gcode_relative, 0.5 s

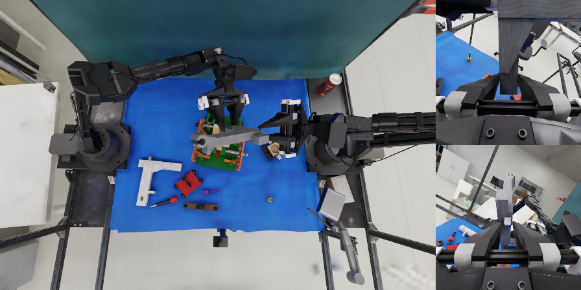R -13 -108 346, -17 97 19, 88 6 47, 17. L 19 -26 278, -95 -20 -25, -28 87 40, 30. Camera -147 15 801, 21 -2 -98, 2 -100 2

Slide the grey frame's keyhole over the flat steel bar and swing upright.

T1 G91 G1 X-0.3 Y0.3 Z0.7 A-0.3 B-0.1 C0.0 S0.0
T2 G91 G1 X0.1 Y-0.3 Z0.7 A-0.2 B0.0 C0.0 S45.4
